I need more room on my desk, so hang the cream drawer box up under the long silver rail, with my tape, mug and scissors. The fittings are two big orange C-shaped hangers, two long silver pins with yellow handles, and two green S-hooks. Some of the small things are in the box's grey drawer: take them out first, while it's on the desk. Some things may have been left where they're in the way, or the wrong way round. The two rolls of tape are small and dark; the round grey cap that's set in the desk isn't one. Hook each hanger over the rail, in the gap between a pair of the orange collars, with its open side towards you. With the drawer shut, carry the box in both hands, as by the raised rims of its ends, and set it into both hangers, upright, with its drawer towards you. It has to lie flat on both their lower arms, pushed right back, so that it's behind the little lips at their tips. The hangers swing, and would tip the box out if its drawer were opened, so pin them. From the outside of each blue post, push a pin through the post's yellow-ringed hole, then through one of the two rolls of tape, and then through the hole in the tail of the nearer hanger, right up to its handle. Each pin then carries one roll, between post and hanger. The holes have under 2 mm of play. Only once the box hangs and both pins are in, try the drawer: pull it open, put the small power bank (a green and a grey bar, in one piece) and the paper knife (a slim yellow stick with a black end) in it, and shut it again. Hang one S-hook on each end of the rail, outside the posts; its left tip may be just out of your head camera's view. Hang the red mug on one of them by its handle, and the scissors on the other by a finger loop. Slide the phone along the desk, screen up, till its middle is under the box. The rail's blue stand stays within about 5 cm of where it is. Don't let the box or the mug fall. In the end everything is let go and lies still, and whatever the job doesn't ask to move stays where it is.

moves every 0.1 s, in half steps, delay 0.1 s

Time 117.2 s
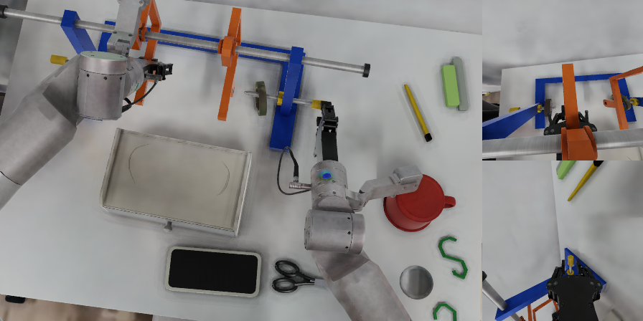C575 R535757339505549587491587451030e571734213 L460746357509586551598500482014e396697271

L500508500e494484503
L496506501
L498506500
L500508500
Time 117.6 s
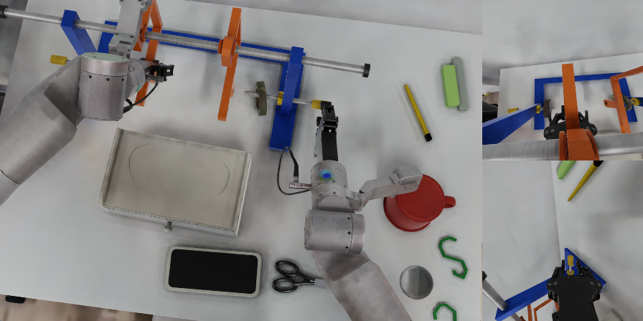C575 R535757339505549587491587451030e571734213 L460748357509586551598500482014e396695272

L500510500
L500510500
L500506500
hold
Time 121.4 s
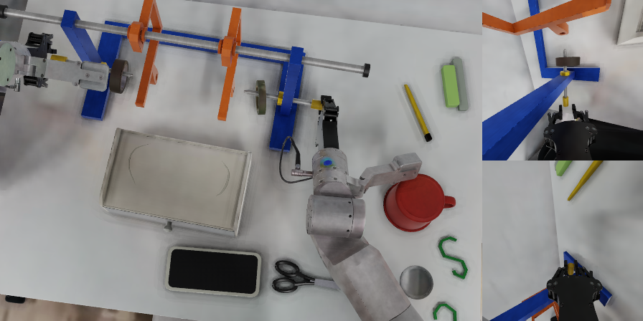C575 R536761345505550586491586450017e570733218 L414755362507591540483541410026e382678263

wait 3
R488500500500502500490
R476500501500504500490
R468502502
R472504502498502502490
R476504503
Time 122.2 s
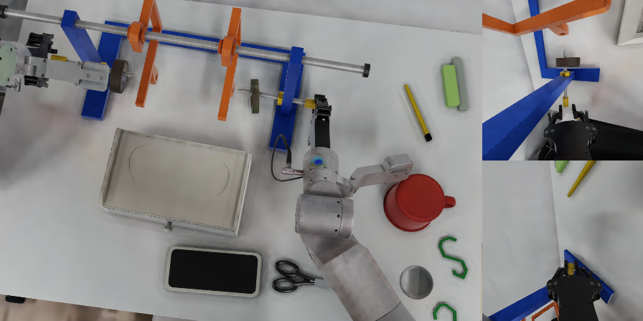C575 R533761345507550586490587451017e568733220 L414755362507591540483541410026e383678263

R478502503
R482502502500498502490
R484502502
R484502502e506496513
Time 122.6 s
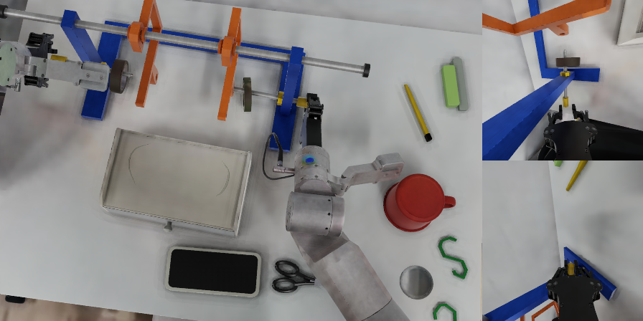C575 R530761346506550586489586451017e566734221 L414755362507591540483541410026e383678263

R482502502e506496515
R488502502
R494502501
R494502499
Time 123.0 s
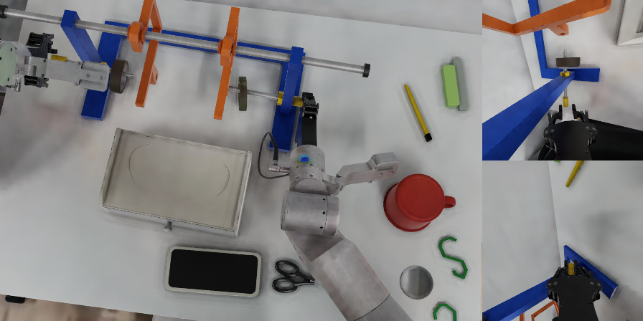C575 R528761346506550587489587451017e566733223 L414755362507591540483541410026e383678263

R494502499
R494502499e510496511
R494502499498500498490e512494512
R494500501
R494500501
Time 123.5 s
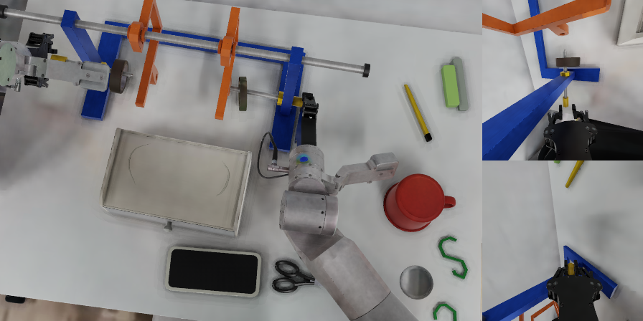C575 R528761346507550586489586451017e568733224 L414755362507591540483541410026e383678263

R494502499500498498490
R494500499
R494502499500498498490
R494502499
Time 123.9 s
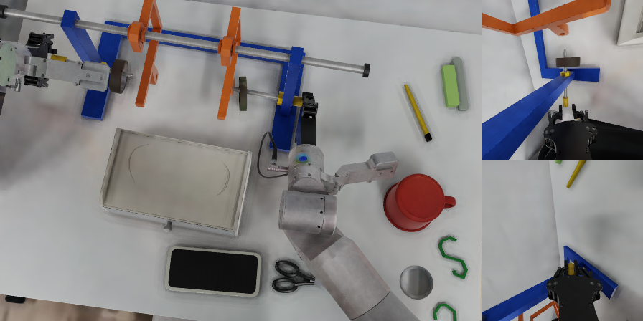C575 R528761346508550586490586451017e568732225 L414755362507591540483541410026e383678263

R494502499498498498490e510496511
R494502499e510496511
R494500499
R494502499
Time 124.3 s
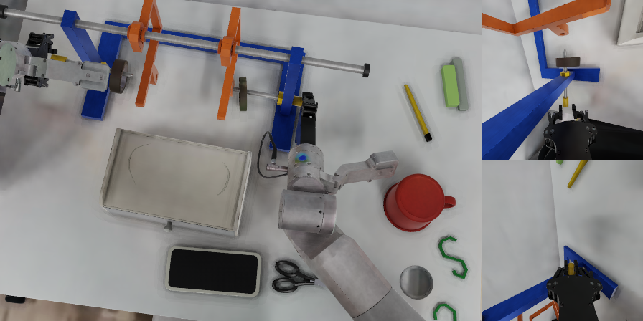C575 R528761346508551586491586450017e569732226 L414755362507591540483541410026e383678263

R494502499
R494502499
R494502499
R494502499
R494502499
R494502499
R494502499
R494502499
R494502499
R494502499
R494502499500498500514 L503508506
R494502499500498500514 L506516513500498500500
R495496491500500500511 L504520514
R500492484 L501520510
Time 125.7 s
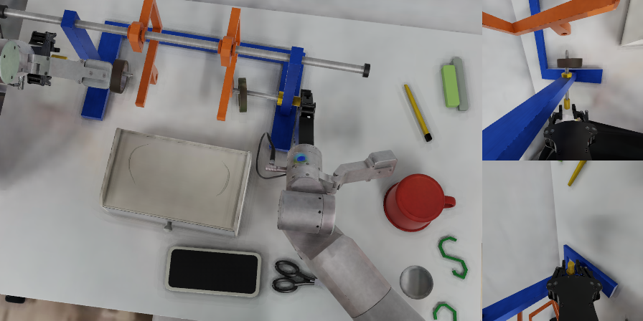C575 R527760346507550586491586450028e569732226 L415757364507591540484541410026e384679265

R499492480 L499518506
R503494477 L501514504
R502488467 L500508502500500502474
R500482458 L500504502500500502474
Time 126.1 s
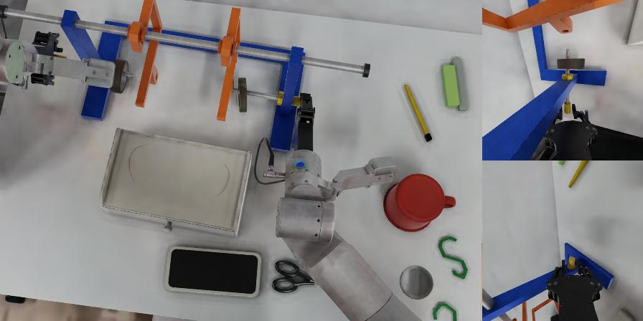C575 R527757342508550586491587451029e571732224 L415760365507591540484541410022e385680266

R492470459497490496496 L498502502500500500484
R489462463497482494500 L498500500500500500484
R483444462501468490500e550486485 L498500500500498500484
R472436455500456486500e561480488
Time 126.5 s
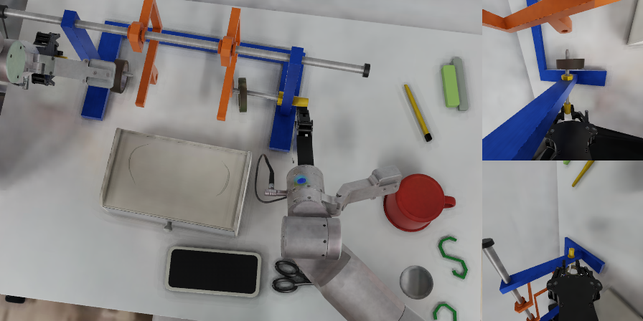C575 R523750334500551586499586449026e578730222 L415760365507591540484540410017e385681266

R473442447497452480500
R470448446498448474500
R466458446500450468500
R466470446499454464500
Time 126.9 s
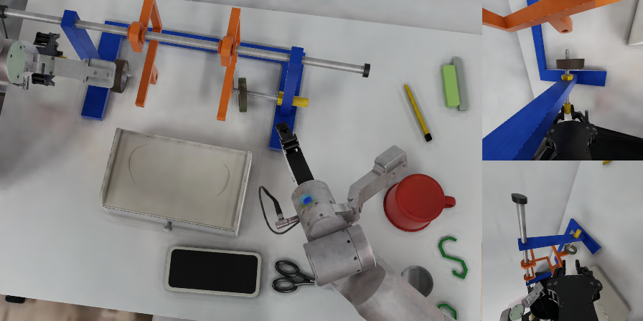C575 R515739323477555580531582452026e590725223 L415760365507591540485540410017e385681266

R464484446500458460500
R464492446500460458500
R458510443500464454500
R458518445501468451500e483482567
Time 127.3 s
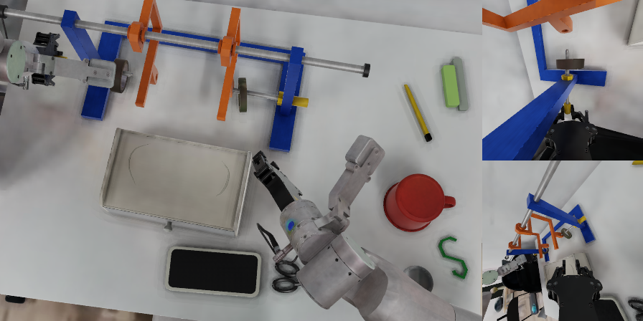C575 R508738310472565570568565466026e594718232 L415760365507591540485540410017e385681266

R459532449500474458500
R479512483505486477500e516354657
R500516498509488466500e471302674
R498520498508490469500
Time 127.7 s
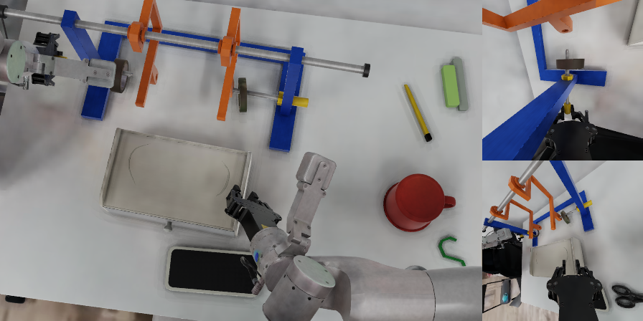C575 R500745299477573564584548476026e594701255 L415760365507591540485540410017e385681266

R491510505511488474500e429394587
R492508503504494487500e457444542
R495494511505498495500
R499498506
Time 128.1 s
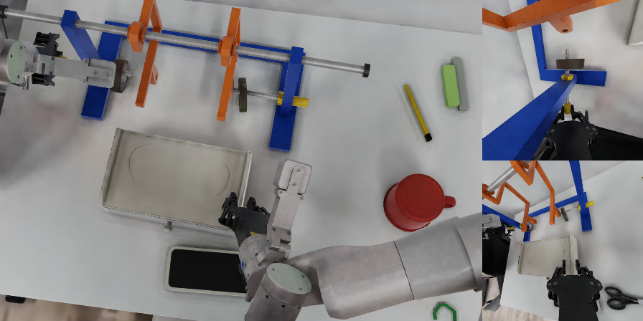C575 R499748298483574565592536482026e585681271 L415760365507591540485540410017e385681266

hold
hold
hold
hold
hold
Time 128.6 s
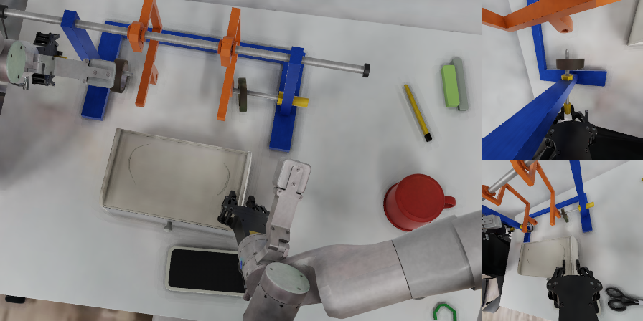C575 R499748298484574566592536482026e584681272 L415760365507591540485540410017e385681266

L510502499
L518502496500500498490
L522504495
L523504493499502494490
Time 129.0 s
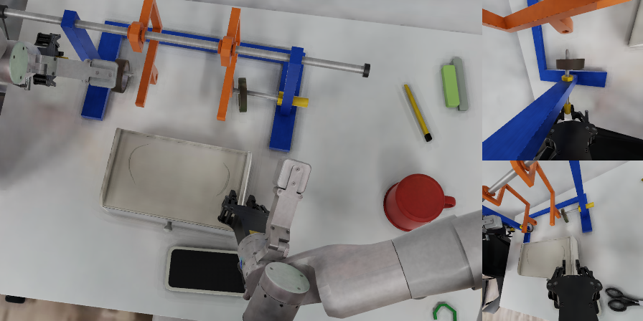C575 R499748299484574566592536482026e584681272 L416760365506591540485541410017e385681267

L523504493497502494490
L519504493
L517504494497500496490
L517502494
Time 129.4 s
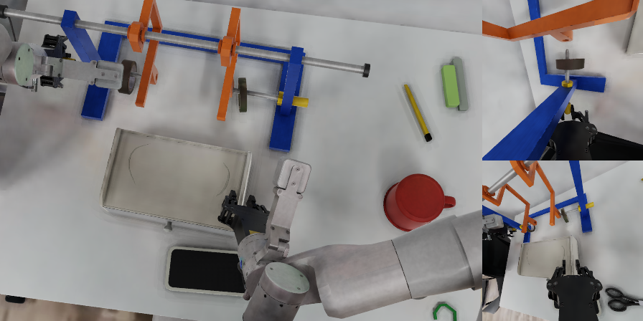C575 R499748299484574566592536482026e584681272 L419761364509591540486541410017e386681267

L517502494
L518502496
L514502496
L514500496
